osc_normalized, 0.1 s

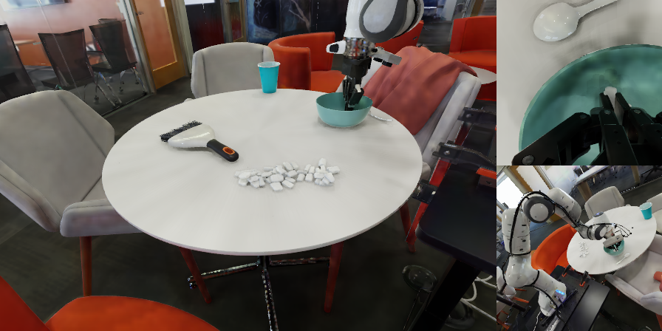R 511 -168 35, 0 0 -100, -67 74 0, 10. Camera 184 625 371, 60 -58 -55, -73 -68 -7

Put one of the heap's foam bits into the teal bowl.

[0.000, 0.000, 0.000, 0.000, 0.000, 0.000, 0.94]
